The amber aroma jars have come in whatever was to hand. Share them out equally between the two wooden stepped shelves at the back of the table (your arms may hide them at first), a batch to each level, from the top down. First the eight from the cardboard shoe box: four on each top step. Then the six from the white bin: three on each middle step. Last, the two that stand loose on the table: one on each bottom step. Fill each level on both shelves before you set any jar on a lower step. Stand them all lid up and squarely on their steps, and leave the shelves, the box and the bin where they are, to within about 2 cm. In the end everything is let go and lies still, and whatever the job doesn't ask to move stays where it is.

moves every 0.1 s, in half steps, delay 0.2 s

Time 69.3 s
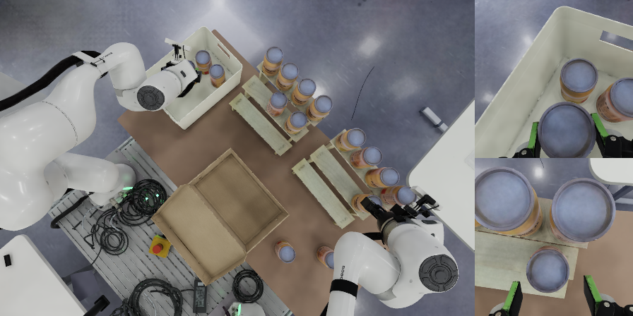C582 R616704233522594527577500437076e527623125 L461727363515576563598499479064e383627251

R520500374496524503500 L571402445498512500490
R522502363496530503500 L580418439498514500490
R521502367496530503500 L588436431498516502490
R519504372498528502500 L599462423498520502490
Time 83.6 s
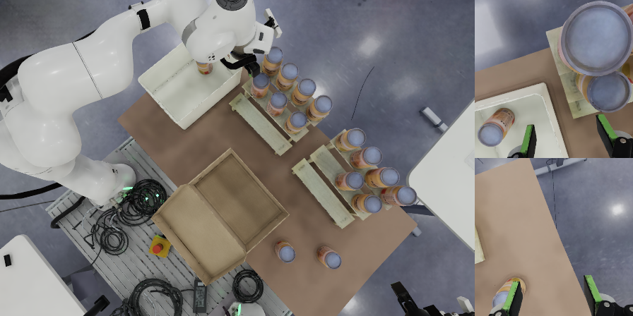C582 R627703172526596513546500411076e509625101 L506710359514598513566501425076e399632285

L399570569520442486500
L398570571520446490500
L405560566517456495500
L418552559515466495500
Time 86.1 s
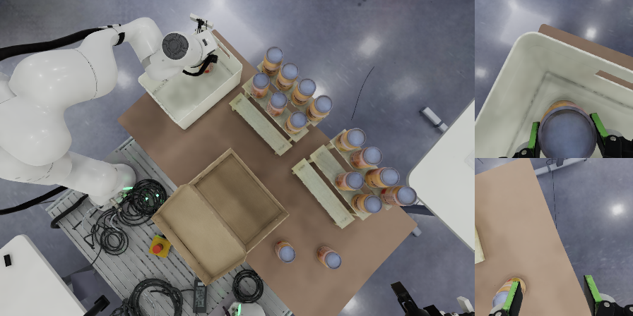C582 R627703172526596513546500411076e509625101 L473739383511590542597500475064e391629282

L559392437498512500490
L563402437498512500490
L564400434498514500490
L570404429498516500490
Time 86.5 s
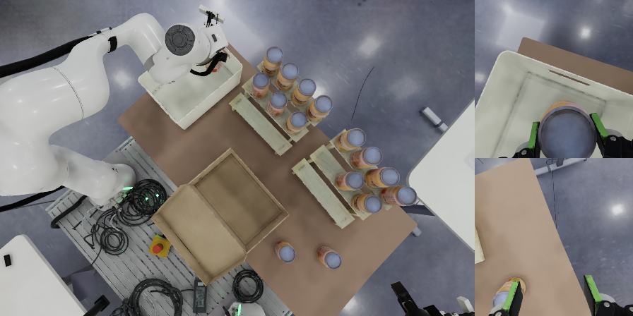C582 R627703172526596513546500411076e509625101 L486716370514590541594500467064e389627270

L573410426498518500490
L579424423498522500490
L582426422500524500490
L589452415500526500490
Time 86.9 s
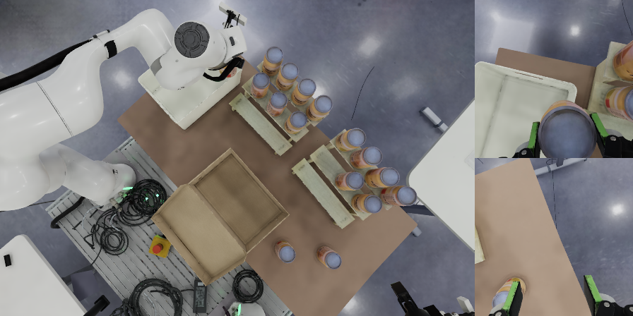C582 R627703172526596513546500411076e509625101 L501697355520590538589500454064e389626266

L596472410498528502490
L600492409498530502490
L601496411500530500490
L598498409500532500490
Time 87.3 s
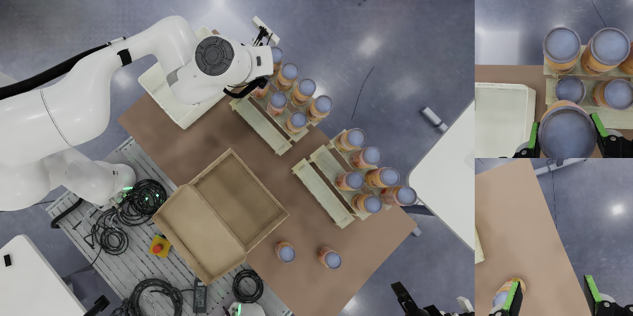C582 R627703172526596513546500411076e509625101 L521690335527590533577500437064e393627268

L602500406500532500490
L603498410500530500490
L601498411500530500490
L602498406500530500490
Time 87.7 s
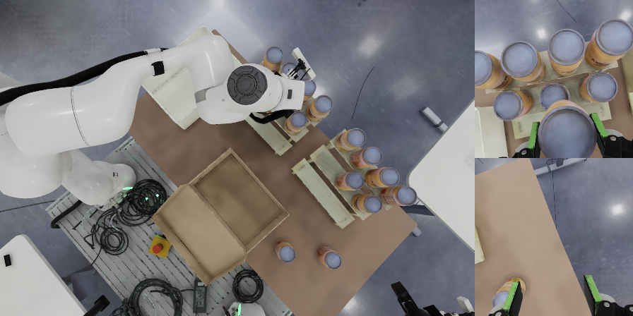C582 R627703172526596513546500411076e509625101 L542690315534590526560500420064e402631275

L600498409500528502490
L599520413500524502490
L595538416500522500490
L590564421500520500490
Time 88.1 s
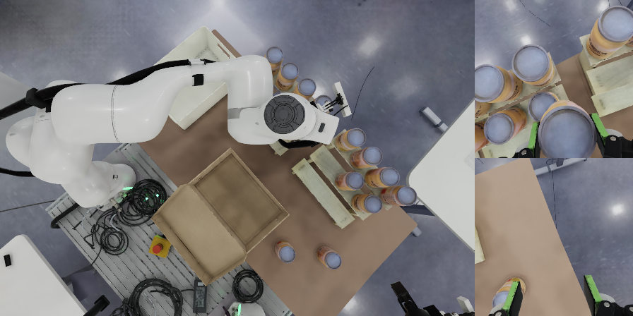C582 R627703172526596513546500411076e509625101 L563692295539590518542500409064e417639281

L585572426500516500490
L575568438500512500490
L567558446500510498490
L544534467500506500490
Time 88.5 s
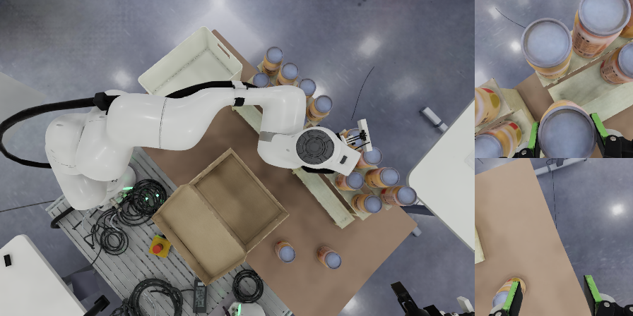C582 R627703172526596513546500411076e509625101 L580708279540591513531500405064e433652281

L529520480
L511502494
L502496498
L498496502
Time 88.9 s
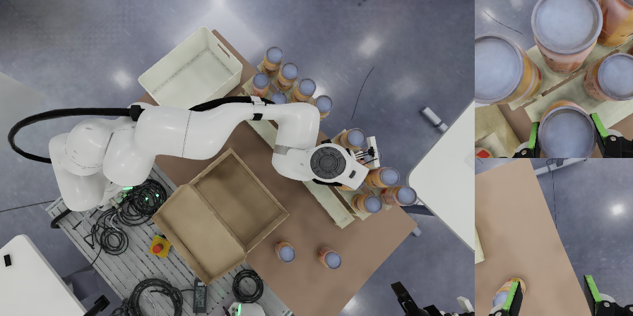C582 R627703172526596513546500411076e509625101 L587713273540591512528500404064e441660279

L498498502
hold
hold
hold
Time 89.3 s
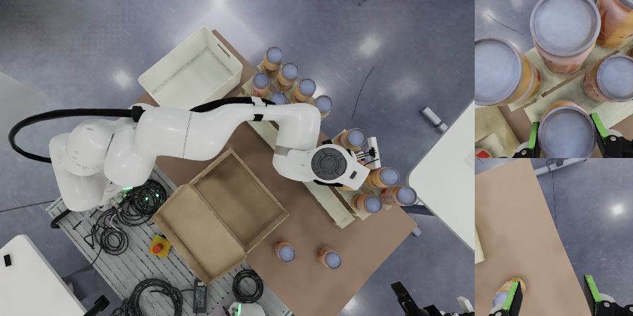C582 R627703172526596513546500411076e509625101 L587713273540591512528500404064e441661279

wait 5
L506508509
L513516516502502500490
L516526517
L517528513
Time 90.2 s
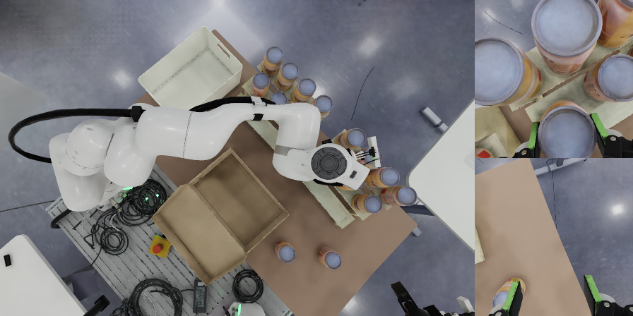C582 R627703172526596513546500411076e509625101 L587714275540591512528501404064e442661279

L509518504
L507510503
L504504499500500498514
L504504499500500498512
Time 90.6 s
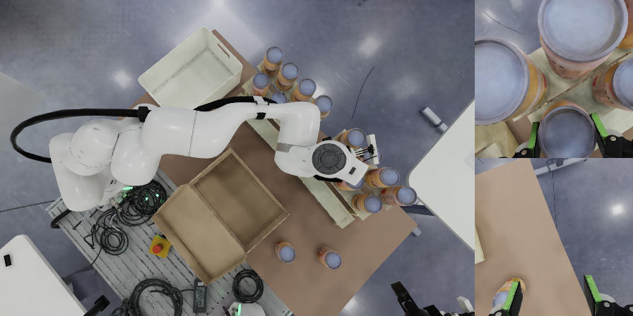C582 R627703172526596513546500411076e509625101 L589719277540591512527500404064e443664279

L502500500500498500512
L500500500500498500506
L495484497
L489472496
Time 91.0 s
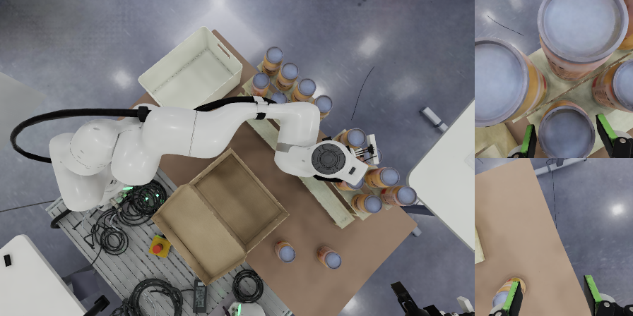C582 R627703172526596513546500411076e509625101 L589718277541591512528500404076e443663279

L475446485
L463432477500502502500
L460454451500508502500
L463486436499512504500
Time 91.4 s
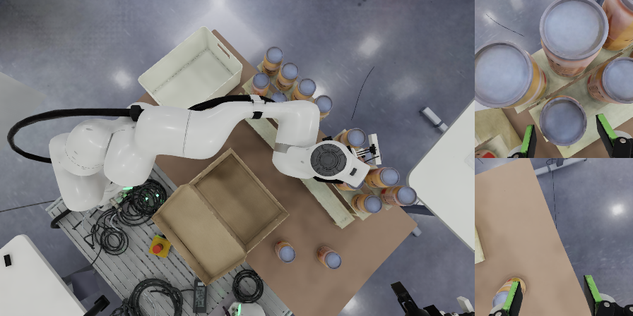C582 R627703172526596513546500411076e509625101 L585708274541590512527500404076e439658278

L461530408497518505500
L460542392499524504500
L452546383499528506500
L452546383500530508500
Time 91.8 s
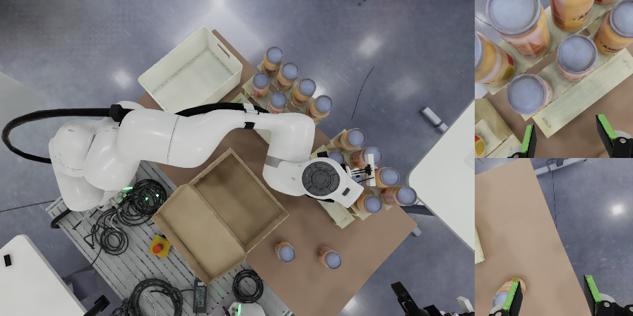C582 R627703172526596513546500411076e509625101 L577710256539592506514501401076e434651276

L455546387500534508500
L455548385500536508500
L455546385500534508500
L455544387500532508500
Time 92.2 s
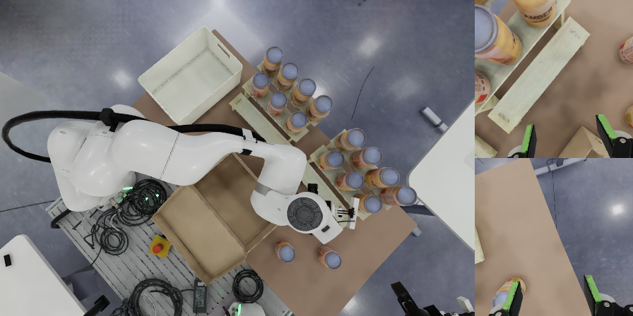C582 R627703172526596513546500411076e509625101 L567719231534594497489501401076e432649272

L456548382501530506500
L459548384501528506500
L464542399501522506500
L470536412501516504500
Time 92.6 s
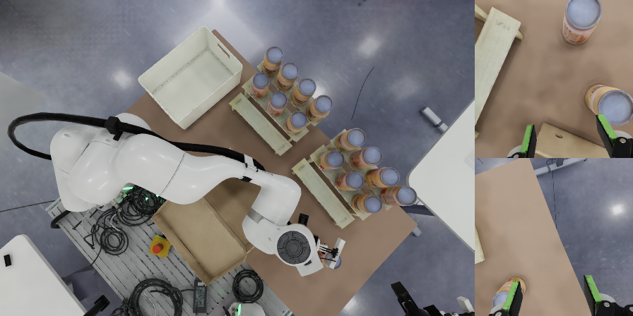C582 R627703172526596513546500411076e509625101 L556729206527596491466501406076e434650267

L483524444500510502500
L491514463
L500506490
L504504497
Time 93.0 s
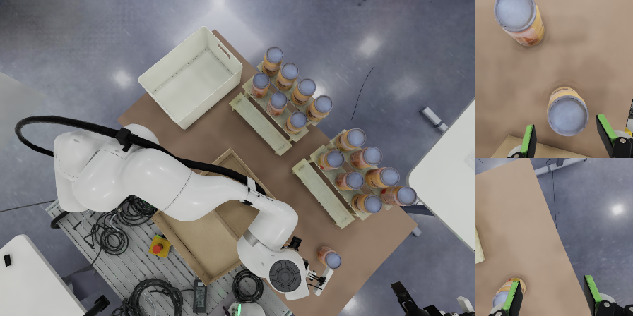C582 R627703172526596513546500411076e509625101 L551734193524597489459500409076e436652263

L504504497
L504502497
hold
hold
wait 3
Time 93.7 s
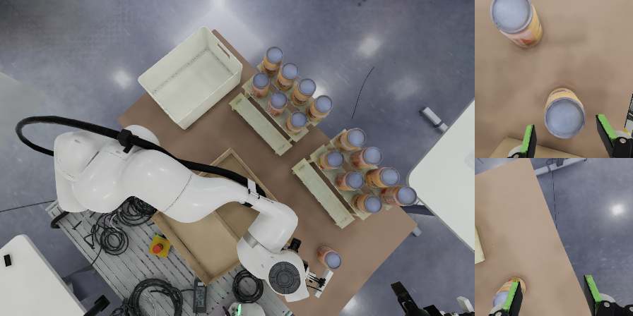C582 R627703172526596513546500411076e509625101 L552734192524596489459500409076e436652263

hold
L500518500502502500500
L500534500
L500556498
L502564500500498502500
L500550500
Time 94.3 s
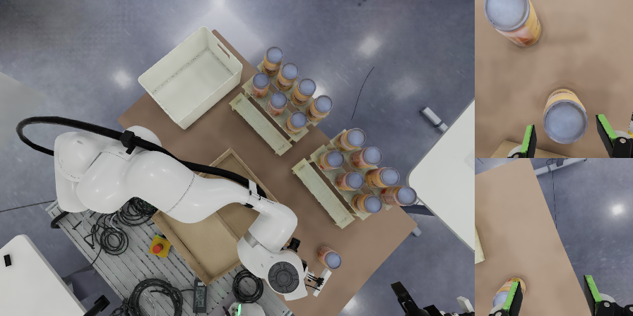C582 R627703172526596513546500411076e509625101 L552741192524597490458501409076e438654263

L502530498
L502508500500500498468
L500502502500500500468
L498500500500500500471
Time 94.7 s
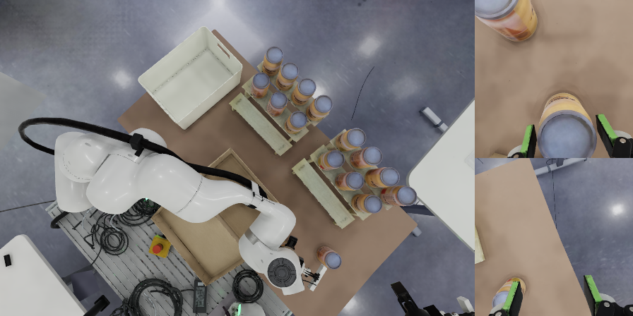C582 R627703172526596513546500411076e509625101 L552748192523597490459501409074e440657262

L498498500500500500480
R487514507 L497480505500500500480
R472526514500498500500 L497462507500500500480
R438556529497488505500 L491418526500498500490
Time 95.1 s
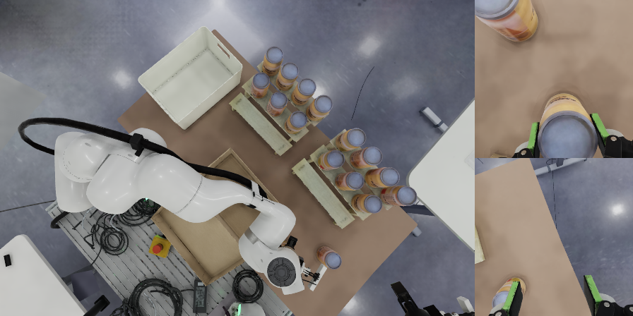C582 R627704172526596513546500411076e509625101 L552748192524597490459501409065e438655263

R415576535495480507500 L487390539500496502490
R400590542494474509500 L482374563500492502490
R401592544496472509500 L479378569500488502490
R408582541496476509500 L476408582498486500490
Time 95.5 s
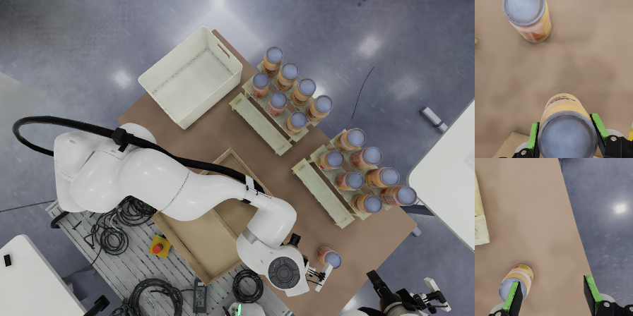C582 R611718180520597513557499418076e508625099 L551727200524597492463501407065e431648264

R420574536495482505500 L475430591498482502490
R448550525496490503500 L469470612498474502490
R467532517498496502500 L468490627500470500490
R491510506 L464508638500464500490
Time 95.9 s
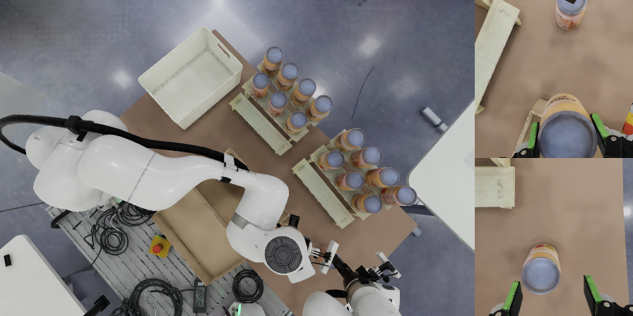C582 R594733187513598511568499427076e509625099 L547712219525597495477501403065e419638267

R496504503 L466508635500462498490
L469508631500462500490
L469510633500460500490
L469518633500460500490
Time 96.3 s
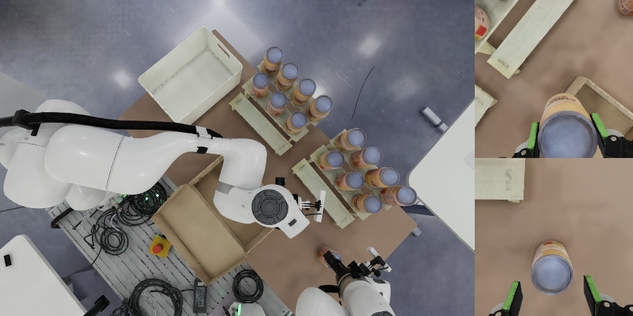C582 R592735188513599512569500427076e509625099 L541713249525597502505501400065e408632269

L471526630500462498490
L468536629500464498490
L470538628500464500490
L470538628500468500490
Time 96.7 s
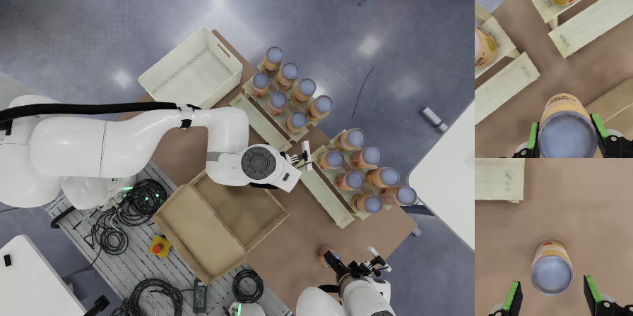C582 R593735188513599511569500427076e509625100 L535718277524597509534501406065e402630270

L473538630500472500490
L476534615500478498490
L479532602500482500490
L486520564500490500490
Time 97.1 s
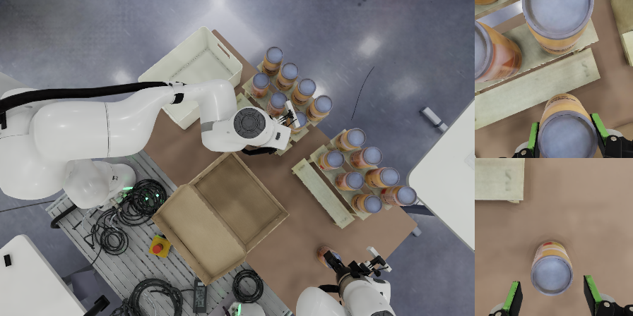C582 R593735188513599511569500427076e509625100 L529726304521597514554500416065e402630274

L490512541500494500490
L498502513
hold
hold
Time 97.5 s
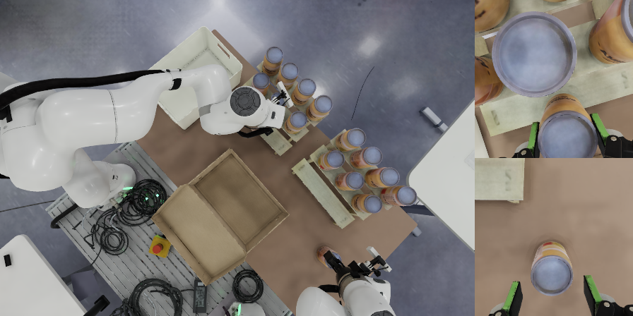C582 R593735188513599511569500427076e510625100 L527729314520597515558500419065e403631276

hold
R498518500 L505508507
R498534500 L513516514
R498556500 L516526517
R500564500 L513526514
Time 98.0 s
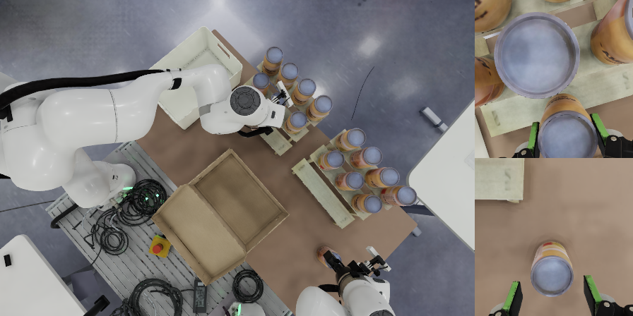C582 R592738188512599511569500427076e511624102 L527731315520597515558500419065e404631277

R500550498 L505518505
R500532500 L502510502
R500508500502500500468 L500504502502500500514
R500504498502500500468 L500504502502500498512
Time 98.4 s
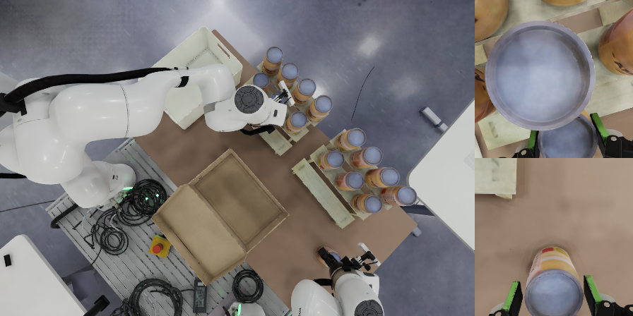C582 R592748188513599511569500427076e515623107 L529735317520597515558500419065e407633280

R500502498500498500471 L500500500500500498512
R498500498500498500480 L498500498500500500505
R498484502500500500480 L494486499
R499470504500500500480 L491472498
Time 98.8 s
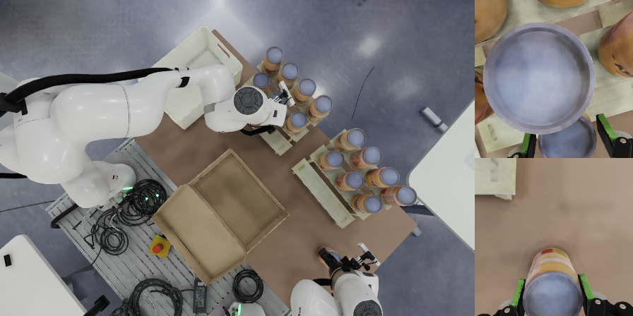C582 R592748188513598512569500428064e515623107 L530735317522596515558500419076e406633279

R495444525 L484440493
R490432543500496500490 L477416488
R486442582500492500490 L451414481
R487458607498490502490 L430426477
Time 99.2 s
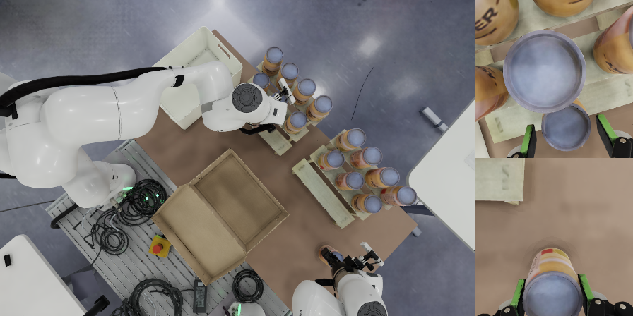C582 R592739193513598512570499429064e515623107 L528724316522596516558500419076e401630275

R486474627498486502490 L406446470
R489476629498484500490 L396452468
R488476625500484500490 L402464468
R486482623500484500490 L417472474
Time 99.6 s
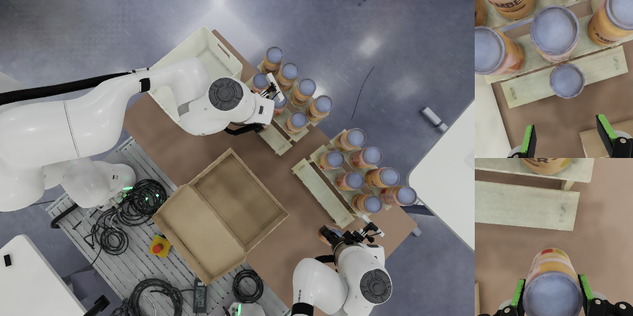C582 R589733217512598514577499436064e520623117 L511710310521596516558501419076e386626264

R491488610500488502490 L450486483
R494492593498492500490 L467492488
R495492558 L487498494
R497492537500498500490 L493502497
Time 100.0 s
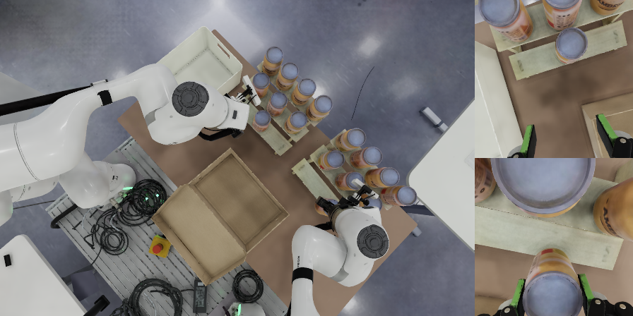C582 R586731240510598515583500444064e527624131 L499705307521596516558501419076e374626255

R500494512
R502494502
R502496498
R502496498
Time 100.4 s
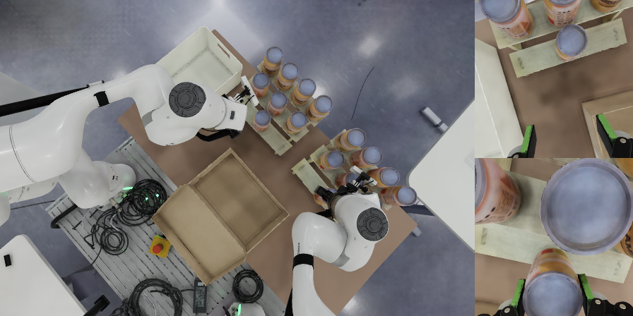C582 R586730245510598515583500444064e529625135 L499705306521596516558501419076e373626254

R502496498
R502496498
hold
hold
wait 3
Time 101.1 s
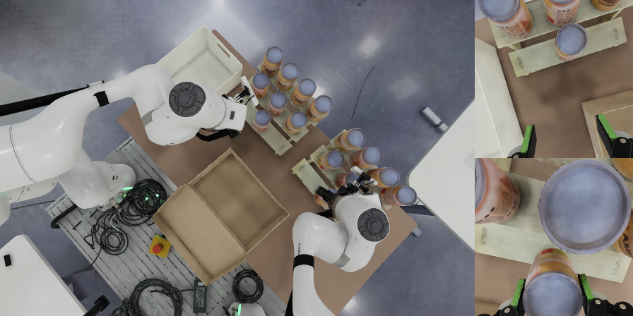C582 R586730245510598515583500444064e529625136 L499705306521596515558500418076e373626254

R507510507
R513520514
R518528517498500500490
R516530517
R510520508
R505514505
R502506502500500498514
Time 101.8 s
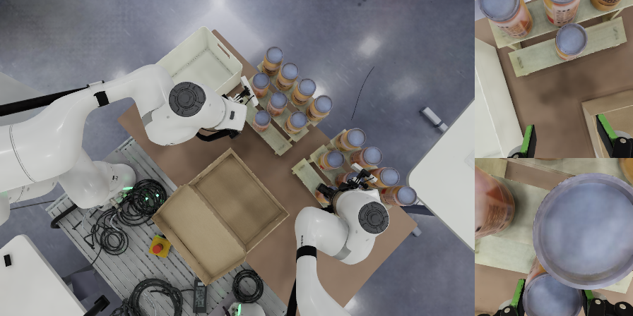C582 R589735248509599514583500444064e531626140 L499705306521596515558500418076e373626254

R502504502500500498512
R500502502500500500512
hold
R500488500
